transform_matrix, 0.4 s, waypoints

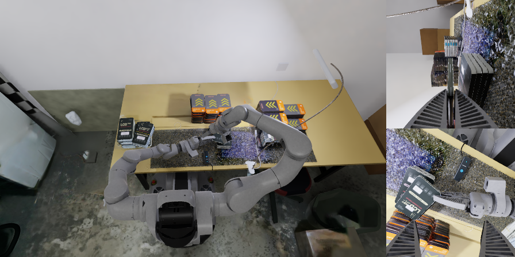R 490 -204 259, 33 16 -93, -43 91 0, 119. L 537 -228 94, 32 -94 -9, -2 9 -100, 11. Camera -170 -43 1379, 53 -3 -85, -5 -100 1
right matrix: -0.841 -0.425 0.335 0.490 -0.395 0.905 0.157 -0.204 -0.370 0.000 -0.929 0.259; gripper: 0.119
left matrix: -0.947 -0.025 0.320 0.537 -0.321 0.088 -0.943 -0.228 -0.005 -0.996 -0.092 0.094; gripper: 0.011

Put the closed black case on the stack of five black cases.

right matrix: -0.841 -0.425 0.336 0.490 -0.394 0.905 0.158 -0.204 -0.371 0.000 -0.929 0.259; gripper: 0.120
left matrix: -0.948 -0.023 0.317 0.537 -0.318 0.086 -0.944 -0.235 -0.006 -0.996 -0.089 0.090; gripper: 0.000
